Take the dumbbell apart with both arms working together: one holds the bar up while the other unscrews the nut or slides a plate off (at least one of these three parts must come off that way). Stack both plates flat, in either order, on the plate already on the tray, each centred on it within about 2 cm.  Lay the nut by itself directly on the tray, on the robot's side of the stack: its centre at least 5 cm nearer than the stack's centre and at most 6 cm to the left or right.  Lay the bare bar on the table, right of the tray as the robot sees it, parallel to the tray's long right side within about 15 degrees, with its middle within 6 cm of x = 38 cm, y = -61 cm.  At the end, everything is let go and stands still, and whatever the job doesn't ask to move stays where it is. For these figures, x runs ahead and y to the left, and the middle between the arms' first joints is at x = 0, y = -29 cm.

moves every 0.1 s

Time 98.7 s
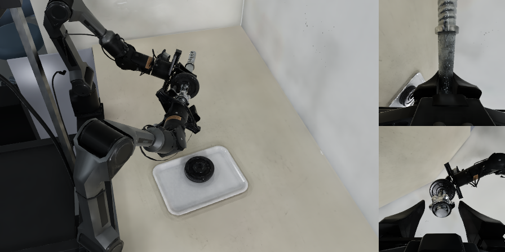C546 R493694468509522597440424523080 L502702499594532490533407517022

R499500501508513566506
R499500501508513569500
R499500501508513570500
R499500501509513571500
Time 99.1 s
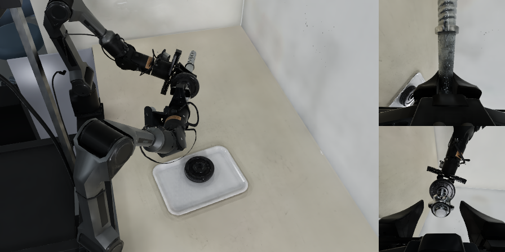C546 R493694468509523597514403522084 L502702499594532490533407517022

R498500501509513570500
R498500501509513570500
R499501501508514571500
R499501501508514571500
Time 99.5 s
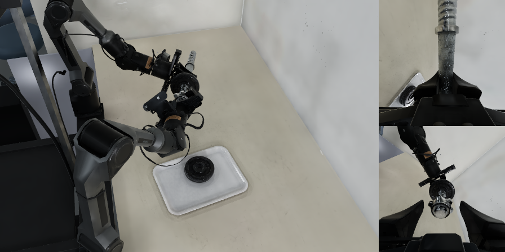C546 R493693468508523597581442507084 L502702499594532490533407517022

R499501501509514571500
R500501500509514571500
R500501500509515571500
R499500501509514572500
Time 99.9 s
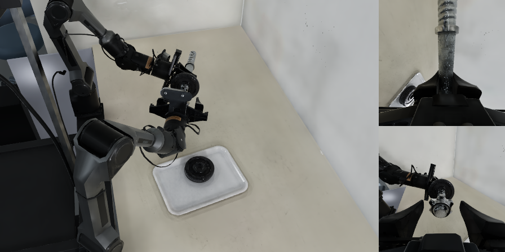C546 R494693468509523597598517487084 L502702499594532490533407517022

R499500501509514571500
R498500501509514571493
R498500502509514570493
R498500501508514570479
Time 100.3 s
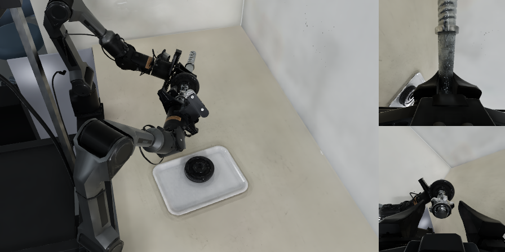C546 R494693468509522597551583477073 L502702499594532490533407517022

R499500501508514570482
R499500501503504524472
R499500500497495478480
R499500500493488444491
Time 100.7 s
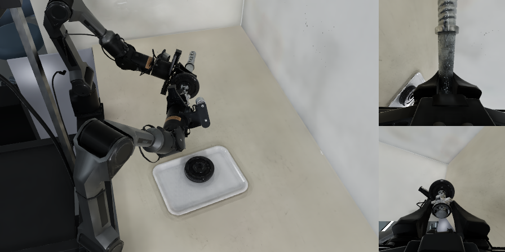C546 R494693468509522597522595476046 L502702499594532490533407518022

R499499500492485432495
R499499500492485429495
R498499500492484428495
R498499500491484427505
